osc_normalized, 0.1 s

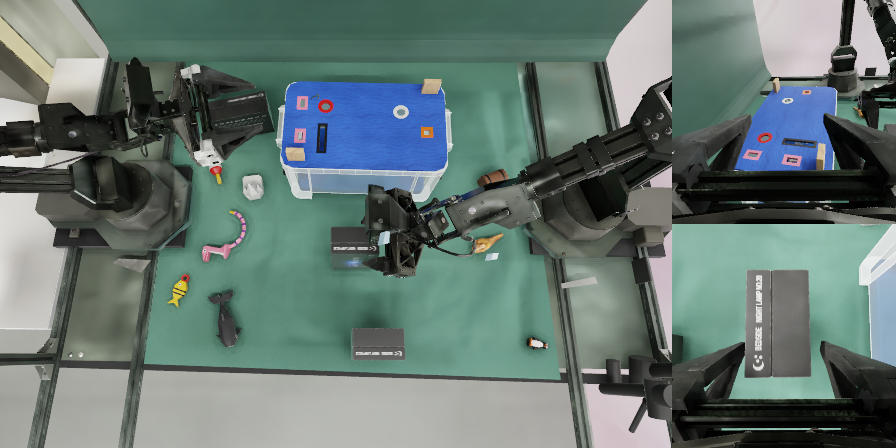R -98 -18 115, -1 63 -78, 100 1 0, 74. L 72 180 299, 25 -97 1, -96 -25 -10, 69. Camera -302 24 873, 30 2 -95, 2 -100 -1

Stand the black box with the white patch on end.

[0.005, -0.039, 0.042, 0.000, 0.000, 0.000, -1.00, 0.071, 0.023, 0.000, 0.006, -0.055, 0.052, -0.82]
